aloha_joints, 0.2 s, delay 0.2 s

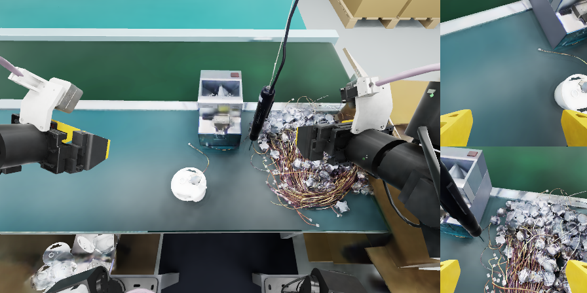R joints -11 50 52 -39 -17 -11, 285 -221 248, 80 16 -58, 18 -98 -3, 81. L joints 19 62 66 -62 28 32, 266 229 241, 59 -30 -75, -38 -92 7, 69. Camera 62 -17 555, 51 -1 -86, 0 -100 1
[0.328, 1.088, 1.152, -1.086, 0.496, 0.553, 0.74, -0.185, 0.878, 0.906, -0.682, -0.301, -0.195, 0.87]

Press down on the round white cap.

[0.415, 1.034, 0.903, -0.919, 0.872, 0.885, 0.58, -0.130, 0.703, 0.451, -0.105, -0.469, -0.117, 0.79]
